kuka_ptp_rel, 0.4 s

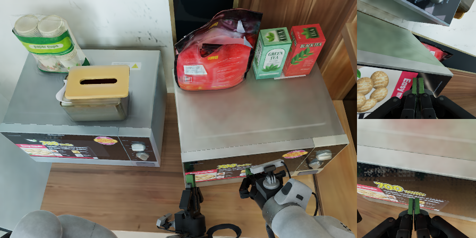R joints 20 22 0 -118 -73 205 52, 570 186 236, 49 62 -62, 78 -62 0, 0. L joints 87 80 -43 -156 -125 62 138, 471 333 196, 74 54 40, -54 12 83, 0. Camera 236 157 1122, 37 31 -88, 55 -83 -6

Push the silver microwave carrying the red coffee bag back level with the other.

R: PTP_REL {A1 -0.38, A2 0.09, A3 0.37, A4 0.12, A5 0.02, A6 -0.11, A7 -0.13}
R: GRIP(0.4)
L: GRIP(0.2)
